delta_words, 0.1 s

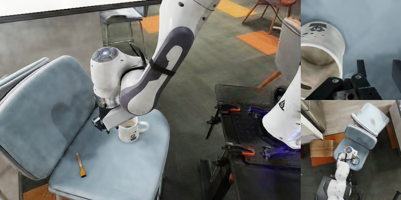R -122 614 500, -4 99 9, -80 2 -59, 36. Camera 750, 3 68 74, 100 -4 0

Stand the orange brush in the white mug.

R left 29 down 15 near 28 tipaway 5 cw 2 tipleft 3 open 1
